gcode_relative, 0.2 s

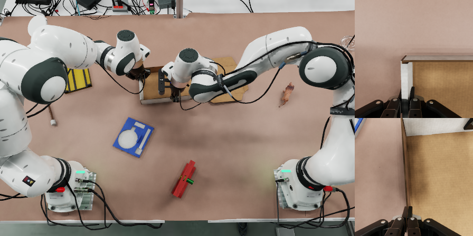R 388 49 48, -1 22 -97, 100 4 -1, 4. L 504 227 25, -1 0 -100, 10 -100 0, 12. Camera -91 14 1037, 34 1 -94, 0 -100 -1

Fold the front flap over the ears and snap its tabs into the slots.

T1 G91 G1 X0.3 Y0.3 Z0.0 A0.0 B0.0 C0.0 S0.0
T2 G91 G1 X0.5 Y1.4 Z0.0 A-0.2 B0.2 C0.0 S0.4
